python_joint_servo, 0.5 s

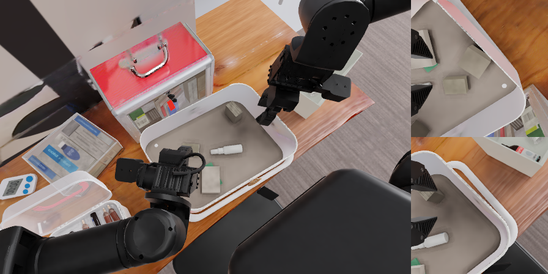R joints -145 -57 150 -130 49 -57 34, 311 -258 202, 16 0 -99, -68 72 -11, 40. L joints 102 142 81 -147 161 -68 69, 319 5 171, 15 -27 -95, 69 -65 30, 40. Camera 164 53 821, 27 -20 -94, -59 -81 0
right.servo_j([-2.536, -0.988, 2.611, -2.271, 0.856, -0.999, 0.590])
right.gripper.move(0.040)
left.servo_j([1.777, 2.486, 1.412, -2.569, 2.810, -1.180, 1.201])
left.gripper.move(0.040)

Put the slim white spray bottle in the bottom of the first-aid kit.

right.servo_j([-2.858, -1.444, 2.713, -2.179, 0.984, -1.381, 0.635])
right.gripper.move(0.042)
left.servo_j([2.053, 2.819, 1.740, -1.996, 2.948, -1.122, 1.367])
